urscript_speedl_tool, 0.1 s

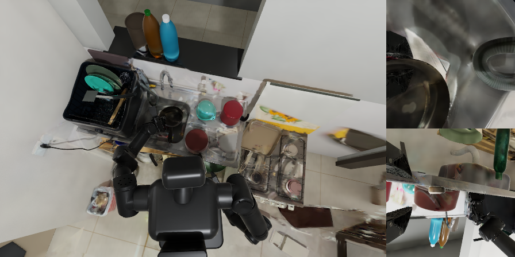R 121 1325 125, -44 -9 89, -12 -98 -16, 50. L -263 1409 551, -7 86 51, 94 -12 33, 16. Camera 1450, -1 95 32, 100 1 0

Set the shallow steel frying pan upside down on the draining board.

speedl(in_tool([0.000, 0.000, 0.000, 0.00, 0.00, 0.00]), a=5) # right
rq_move(119) # right
speedl(in_tool([-0.007, -0.003, -0.001, 0.00, 0.00, 0.00]), a=5) # left
rq_move(255) # left
